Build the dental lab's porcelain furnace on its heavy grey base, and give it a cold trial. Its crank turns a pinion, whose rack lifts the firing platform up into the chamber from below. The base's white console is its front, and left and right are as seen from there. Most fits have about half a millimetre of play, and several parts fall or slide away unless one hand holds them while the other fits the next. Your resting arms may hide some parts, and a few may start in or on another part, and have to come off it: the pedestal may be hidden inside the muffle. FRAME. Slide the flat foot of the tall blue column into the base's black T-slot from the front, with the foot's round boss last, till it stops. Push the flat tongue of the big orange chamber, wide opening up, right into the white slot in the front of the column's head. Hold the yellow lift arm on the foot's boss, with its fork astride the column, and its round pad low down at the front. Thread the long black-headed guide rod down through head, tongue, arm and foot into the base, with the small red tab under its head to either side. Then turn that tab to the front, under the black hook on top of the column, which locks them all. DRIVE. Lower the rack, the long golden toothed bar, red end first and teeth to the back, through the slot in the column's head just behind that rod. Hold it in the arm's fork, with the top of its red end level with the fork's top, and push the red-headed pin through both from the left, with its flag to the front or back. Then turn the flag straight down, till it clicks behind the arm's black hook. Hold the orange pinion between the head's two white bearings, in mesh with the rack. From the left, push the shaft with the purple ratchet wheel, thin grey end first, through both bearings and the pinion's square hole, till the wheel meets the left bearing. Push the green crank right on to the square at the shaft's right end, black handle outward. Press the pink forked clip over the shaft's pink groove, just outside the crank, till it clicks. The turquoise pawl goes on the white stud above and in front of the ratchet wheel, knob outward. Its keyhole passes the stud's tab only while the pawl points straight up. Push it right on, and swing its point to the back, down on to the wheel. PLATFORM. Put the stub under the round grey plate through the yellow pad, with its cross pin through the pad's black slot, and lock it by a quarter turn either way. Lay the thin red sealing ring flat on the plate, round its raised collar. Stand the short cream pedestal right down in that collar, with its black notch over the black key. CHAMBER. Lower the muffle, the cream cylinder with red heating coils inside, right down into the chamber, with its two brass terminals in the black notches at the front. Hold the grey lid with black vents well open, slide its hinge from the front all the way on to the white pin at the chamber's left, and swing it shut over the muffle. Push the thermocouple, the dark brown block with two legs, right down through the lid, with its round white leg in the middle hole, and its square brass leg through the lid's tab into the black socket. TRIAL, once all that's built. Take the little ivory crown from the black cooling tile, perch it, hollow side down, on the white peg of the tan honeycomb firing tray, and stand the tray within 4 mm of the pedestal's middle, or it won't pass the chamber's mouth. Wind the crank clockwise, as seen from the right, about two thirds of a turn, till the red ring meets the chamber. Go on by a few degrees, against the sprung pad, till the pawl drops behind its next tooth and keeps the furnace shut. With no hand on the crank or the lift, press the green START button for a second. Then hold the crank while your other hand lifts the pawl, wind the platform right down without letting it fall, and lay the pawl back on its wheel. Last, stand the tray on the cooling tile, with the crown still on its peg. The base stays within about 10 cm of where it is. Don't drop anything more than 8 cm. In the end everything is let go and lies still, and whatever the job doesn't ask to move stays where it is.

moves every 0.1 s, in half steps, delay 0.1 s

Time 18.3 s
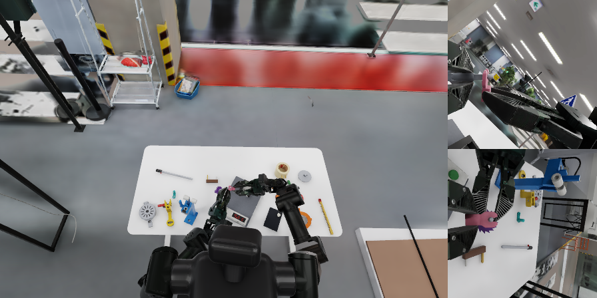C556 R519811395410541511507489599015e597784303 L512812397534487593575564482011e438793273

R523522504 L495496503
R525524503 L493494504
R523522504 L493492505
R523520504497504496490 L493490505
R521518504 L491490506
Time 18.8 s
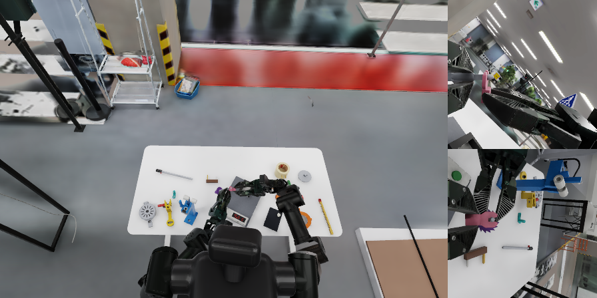C556 R520813394409541511506488599015e597784303 L513813397534487593574564481011e438793273

R504504501
hold
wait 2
R510496498 L496498501495502507490
R518490497 L491494504491502514490
R545492491497500496490 L482484503485502519490
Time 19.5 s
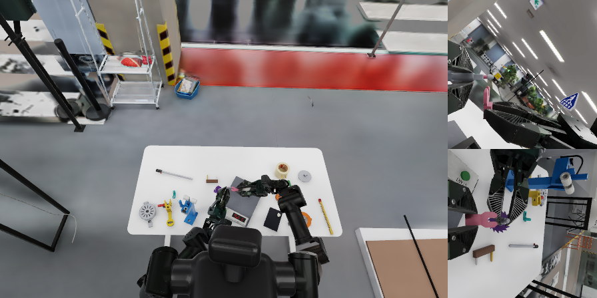C556 R523815395410542512508490599015e598783302 L511812398534488593573565481011e437793273

R565498487496502491490 L478480502478502523490
R551500492496504493490 L482480502487500515490
R547512491494504489490 L485480499488502511490
R556526485490506482490 L485494495480504514490
R566530485490506480490 L483482497482502514490
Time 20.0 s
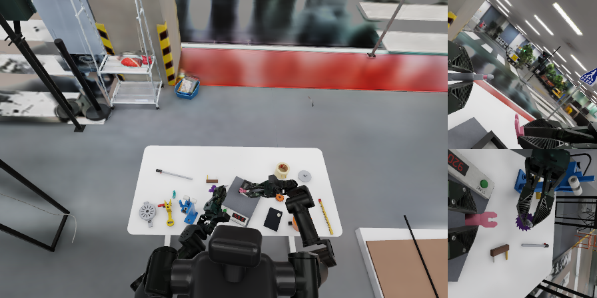C556 R535815393413548512510492599015e604781300 L507810399536509593562572469011e432791270

R564530485490508480490 L487486496482504512490
R567532487490510480490 L493488495480506510490
R561526490492508481490 L493488497480504510490
R564526492492510479490 L503490505482506510490
R567526491492512479490 L514496509479510508490
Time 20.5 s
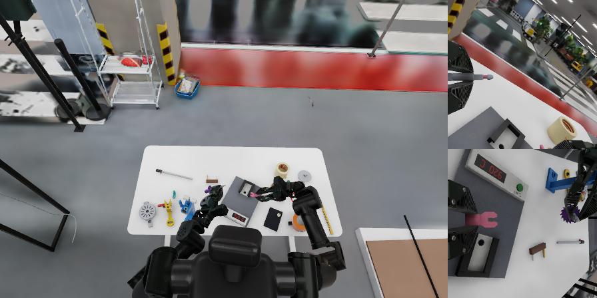C556 R553823390426565513517499599015e612777296 L504808397538533586551571451011e429790275

R564526492492512481490 L513496514481510508490
R566524491492512481490 L514494522484512509490
R568522493492512481490 L518498529484512511490
R568522493494514481490e512492487 L517498533484512513490
R569520490494512481490e511494486 L507502533484510513490
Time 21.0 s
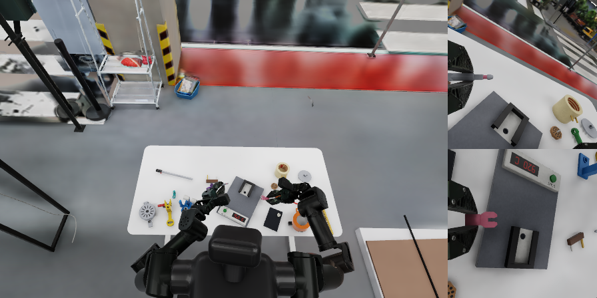C556 R570830388440578516528502596015e618774293 L507810401542552574539563433011e429789290

R566520483492512481490 L495504536485510515490
R566518485492512481490 L490506534485510515490
R564524483492512481490 L473512528483508516490
R566530483492512481490 L457522519481506516490
R559534480491512484490 L450524516483504516490
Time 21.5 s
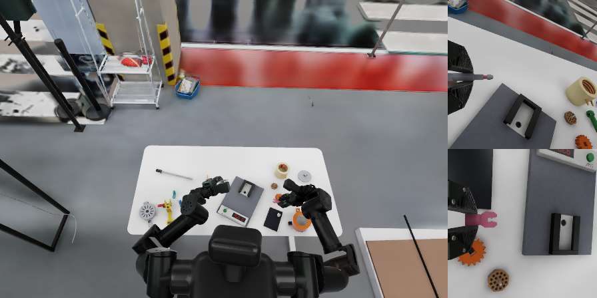C556 R587835385456588517539503592015e621771290 L504813408540569560524555420011e428783307

R559536488493516483490 L453530509481502516490
R562540494497518482490 L455536501478502514490
R558540495497516484490 L457536498480502514490
R534524495496508493490 L460546496474502515490
R509508496 L467554490469502516490
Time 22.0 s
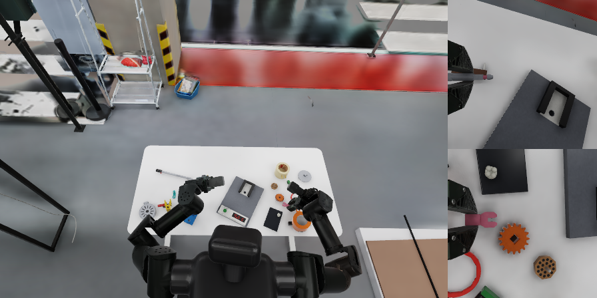C556 R601844383471594518552500586015e622771289 L492822408532584544516541410011e425776315

L475550489467502519490
L485546487467502521490
L490538490470500522490
L490532492470500522490
L485522499472498526490
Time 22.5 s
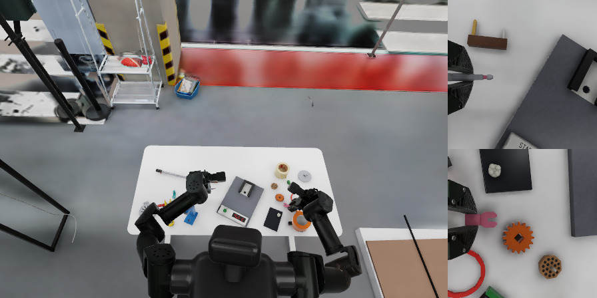C556 R602844383471594517552500585015e622771289 L487834403516597516510514402011e431770327

L482514503475496529490
L489516508488496521490
L494520509496498511490
L492524502497498507490
L496520501497498505490
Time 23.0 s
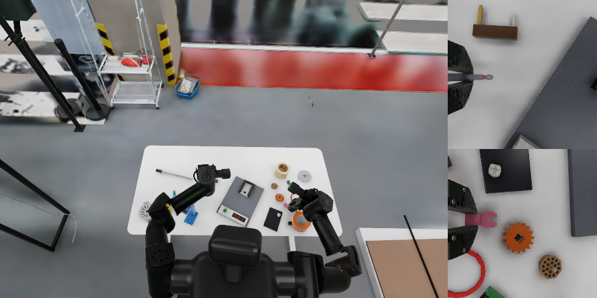C556 R602844383471594517552500585015e622771289 L484840404500600501511501401011e442764336

L500516500
L498516500499500504490e510490510
L498516500497500505490e510488510
L496512503
L498508502
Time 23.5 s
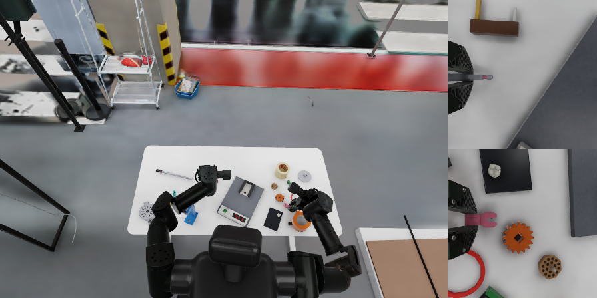C556 R602844383471594517552500585015e622771289 L484844404497600499512500401011e445763337

L500506498
L502504498
L502504498
L502504498
hold
hold
